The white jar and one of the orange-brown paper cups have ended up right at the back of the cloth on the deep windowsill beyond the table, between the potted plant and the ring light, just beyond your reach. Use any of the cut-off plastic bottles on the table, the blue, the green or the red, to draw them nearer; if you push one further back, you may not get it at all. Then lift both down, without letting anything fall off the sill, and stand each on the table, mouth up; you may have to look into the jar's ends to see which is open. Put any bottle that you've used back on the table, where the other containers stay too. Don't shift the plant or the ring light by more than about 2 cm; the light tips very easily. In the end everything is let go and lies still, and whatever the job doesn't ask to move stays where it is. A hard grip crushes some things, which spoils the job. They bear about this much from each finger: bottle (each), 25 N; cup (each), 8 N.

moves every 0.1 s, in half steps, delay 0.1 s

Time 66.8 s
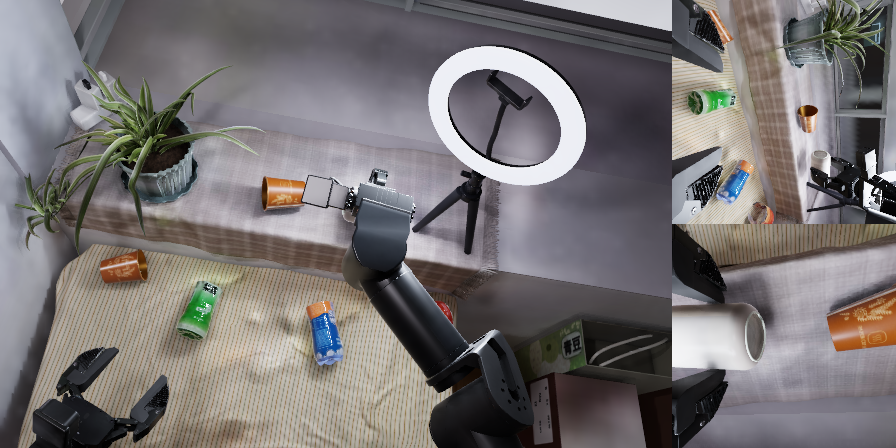C563 R549725370507588548519452586072e573669262 L456720292541538583589500455083e409680157

R466482444508504528500
R477490453505504522500
R471490452508502524500
R470488442510504529500e541542453
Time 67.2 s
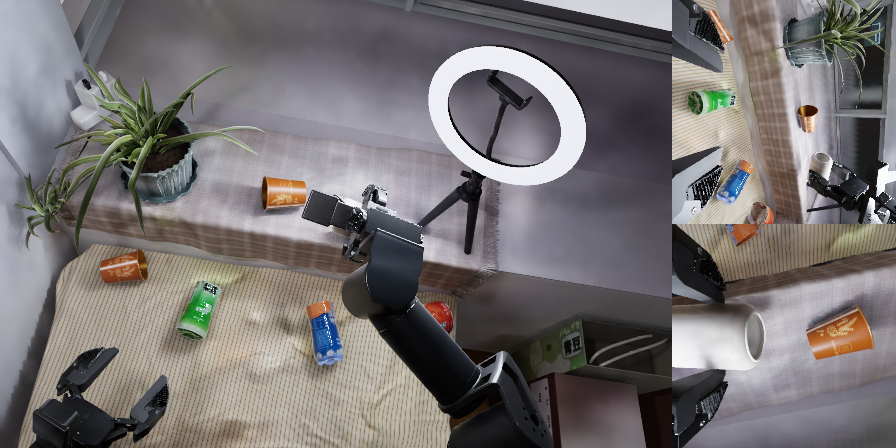C563 R543722361495585552528451582072e581677256 L456720292541538583589500455083e409680157

R479494453505504522500e530530464
R475498456505504522500
R472504444510506529500
R483512453505504522500
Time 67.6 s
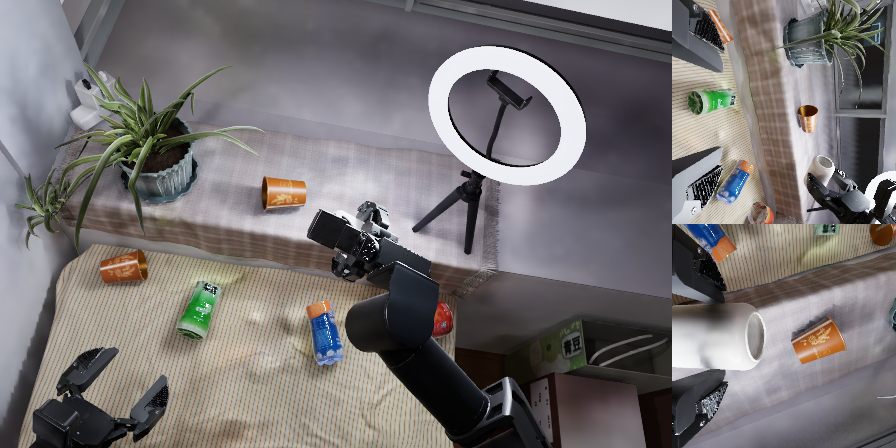C563 R538720351482579558539452578072e586685247 L456720292541538583589500455083e409680157

R481518455503504522500
R477518451508506530500
R479524455503504522500
R481528457505504522500
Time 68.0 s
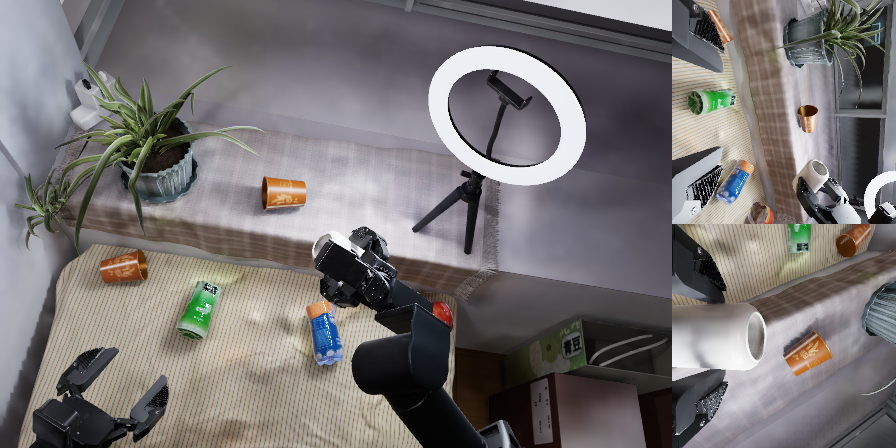C563 R534723342470573562549456575072e587696234 L456720292541538583589500455083e409680157

R477528451510506527500
R483536453503504522500
R483530455503504522500
R479528451508506530500
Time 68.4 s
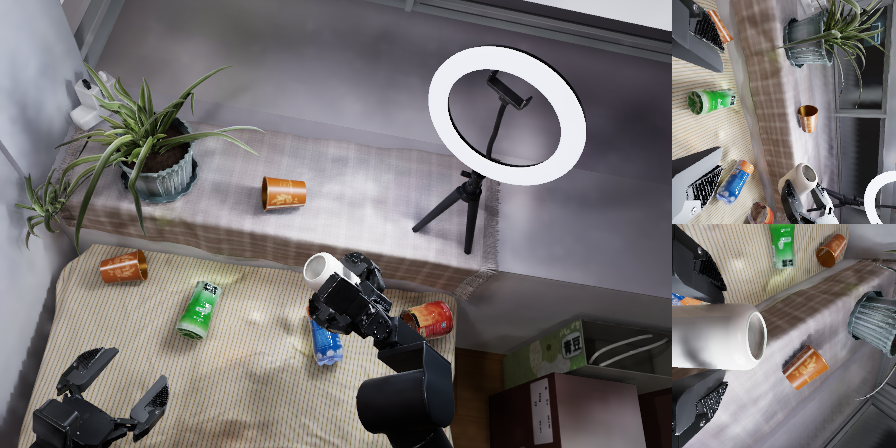C563 R529728334461564567558460571072e584704218 L456720292541538583589500455083e409680157

R483534455503504522500
R487536457503506522500
R477534453508506528500
R483540455503504522500e497504428
